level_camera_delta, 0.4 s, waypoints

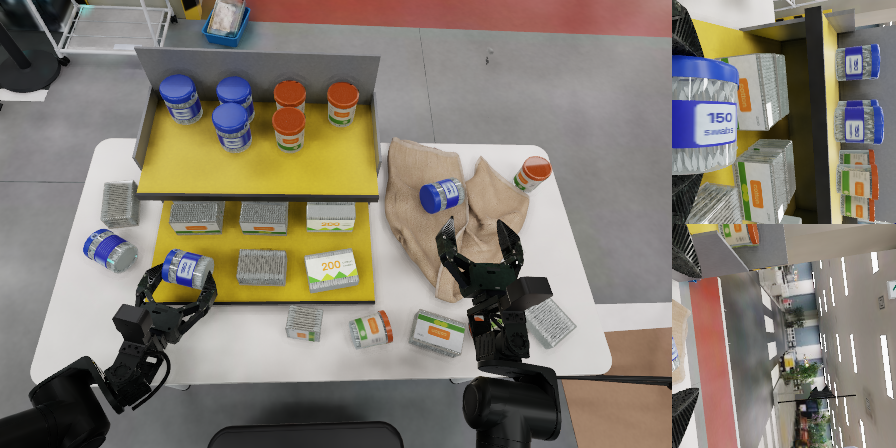R 300 656 361, -3 0 100, 99 15 3, 95. L -254 811 300, 21 24 95, 98 2 -22, 85. Camera 866, 5 89 44, 100 -6 0

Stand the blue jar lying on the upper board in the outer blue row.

L500512505500500500459
